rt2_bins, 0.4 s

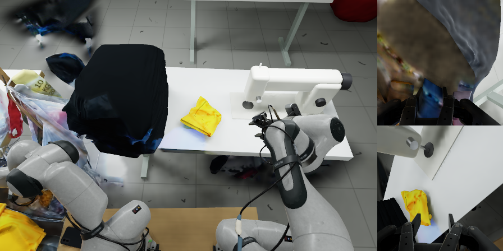R 400 -272 912, 48 38 -79, -62 -48 -62, 55. L 309 813 447, 27 -6 -96, 87 -42 27, 37. Camera -107 -7 1707, 55 1 -84, 2 -100 1

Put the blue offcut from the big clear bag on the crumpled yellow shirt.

0 128 128 128 128 128 128 97 126 128 132 128 128 128 192
